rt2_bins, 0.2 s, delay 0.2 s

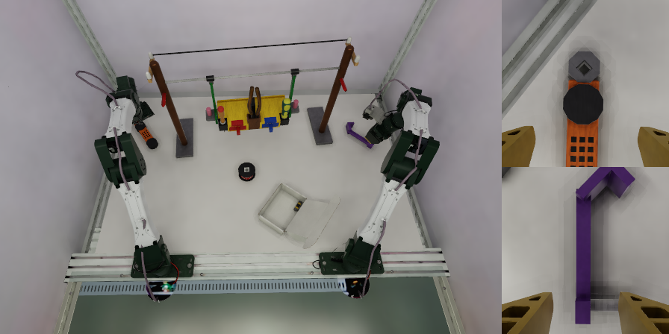R 468 -460 65, 26 28 -93, 72 -69 -1, 42. L 554 466 81, 39 27 -88, 61 -79 3, 70. Camera -172 10 950, 50 0 -87, -1 -100 -1

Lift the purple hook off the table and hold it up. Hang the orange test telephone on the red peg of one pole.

0 127 128 127 128 129 128 143 128 128 128 128 128 128 61
